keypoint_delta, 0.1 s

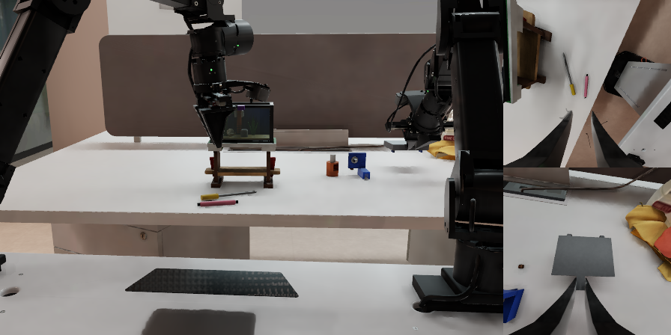R 383 199 1061, -4 72 69, 100 0 6, 12. L -64 138 806, 9 100 3, 26 0 -97, 28. Camera 264, 0 23 97, 100 0 0

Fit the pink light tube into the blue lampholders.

R500493499512497504488496503 L508551498478502501484502493
